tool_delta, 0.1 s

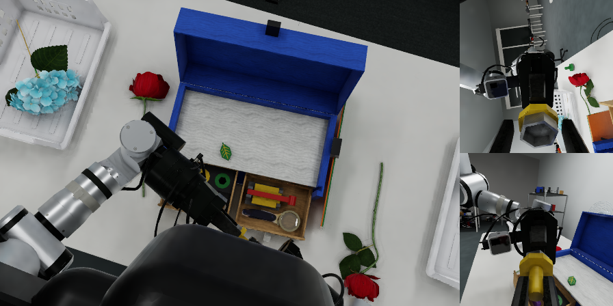R 38 850 -13, -75 -8 66, 66 -12 74, 16. L 9 843 20, 76 8 -65, 3 99 15, 52. Camera 1071, 0 98 19, 100 0 0

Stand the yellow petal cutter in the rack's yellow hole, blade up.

R500500500500500500484 L502501504500501499460
